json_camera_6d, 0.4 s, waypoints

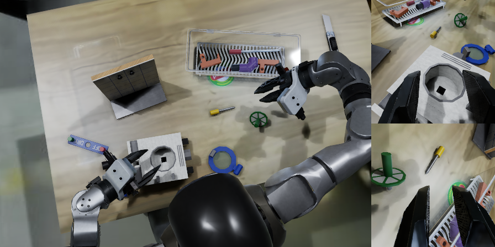R 181 -67 865, -74 28 61, -61 -68 -42, 21. L -78 83 820, 72 -50 48, 65 73 -21, 42. Camera 931, 0 -17 -99
{"right": {"position": [0.181, -0.067, 0.865], "rotation": [-0.297, 0.682, -0.669, -0.607, -0.675, -0.419], "gripper": 0.021}, "left": {"position": [-0.078, 0.083, 0.820], "rotation": [0.244, -0.459, -0.855, 0.648, 0.732, -0.208], "gripper": 0.042}}

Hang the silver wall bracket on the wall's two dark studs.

{"right": {"position": [0.181, -0.066, 0.865], "rotation": [-0.296, 0.682, -0.669, -0.607, -0.675, -0.419], "gripper": 0.022}, "left": {"position": [-0.143, 0.158, 0.825], "rotation": [0.089, -0.537, -0.839, 0.921, 0.365, -0.136], "gripper": 0.042}}
